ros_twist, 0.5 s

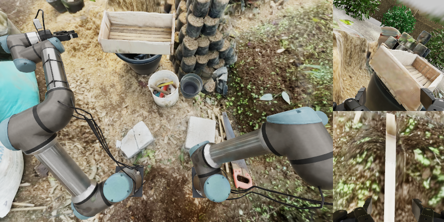R 310 -701 41, 0 0 -100, 94 34 0, 68. L 775 506 358, 47 -83 -29, -65 -55 52, 88. Camera 117 2 1096, 29 1 -96, 1 -100 0

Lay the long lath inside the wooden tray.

right_twist: {linear: {x: -0.001, y: 0.001, z: -0.028}, angular: {x: 0.00, y: 0.00, z: -0.01}}
right_gripper: {position: 0.064}
left_twist: {linear: {x: 0.000, y: 0.000, z: 0.000}, angular: {x: 0.00, y: 0.00, z: 0.00}}
left_gripper: {position: 0.088}
